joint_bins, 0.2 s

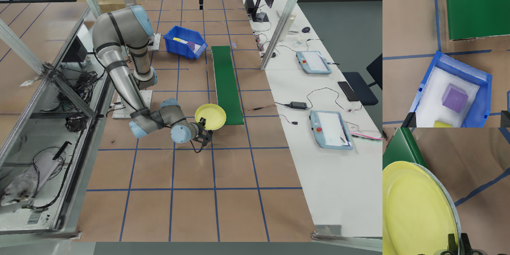R joints 30 -72 104 -102 -54 -34, 486 -649 141, 35 53 -77, -43 -64 -64, 9. L joints -92 -90 -88 -90 89 3, 497 218 364, 3 -2 -100, -6 -100 2, 88. Camera 433 -1118 967, -1 50 -87, 100 0 -2

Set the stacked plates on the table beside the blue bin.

149 116 138 124 130 137 1 128 128 128 128 128 128 255
